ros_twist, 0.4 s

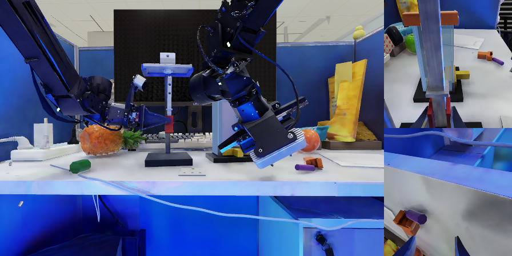R 383 -178 37, 29 -55 -79, 20 84 -51, 33. L 530 51 110, 15 -98 -9, -99 -15 1, 17. Camera -38 -13 99, 100 0 -2, 0 -100 -1

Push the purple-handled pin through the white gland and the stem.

right_twist: {linear: {x: -0.001, y: -0.029, z: 0.000}, angular: {x: -0.09, y: 0.02, z: -0.04}}
right_gripper: {position: 0.032}
left_twist: {linear: {x: 0.000, y: 0.000, z: 0.000}, angular: {x: 0.00, y: 0.00, z: 0.00}}
left_gripper: {position: 0.002}
